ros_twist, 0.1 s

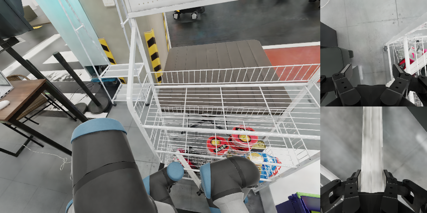R 382 -34 134, 4 5 -100, -71 70 1, 40. L 343 180 485, 2 24 -97, 99 -11 -1, 75. Camera 183 32 1400, 60 26 -75, 18 -97 -19

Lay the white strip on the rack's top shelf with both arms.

right_twist: {linear: {x: -0.016, y: -0.026, z: 0.050}, angular: {x: 0.00, y: -0.04, z: 0.46}}
right_gripper: {position: 0.000}
left_twist: {linear: {x: -0.002, y: -0.030, z: -0.044}, angular: {x: 0.00, y: 0.00, z: 0.00}}
left_gripper: {position: 0.075}
